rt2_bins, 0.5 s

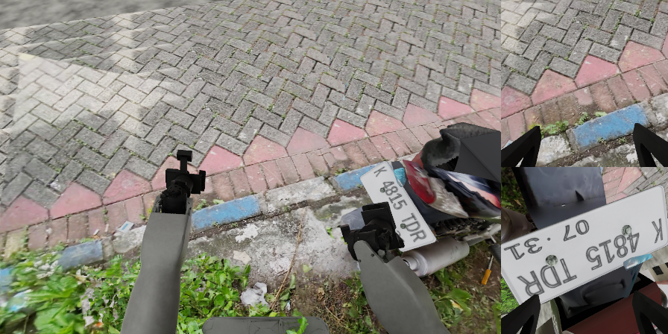R 410 -329 716, 49 -63 -60, 86 27 42, 76. L 595 266 670, 80 4 -60, -3 -99 -11, 75. Base. Camera 162 61 1390, 54 0 -84, 0 -100 0

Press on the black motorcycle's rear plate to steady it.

0 125 125 122 128 130 119 187 118 46 134 123 131 75 255 128 128 128
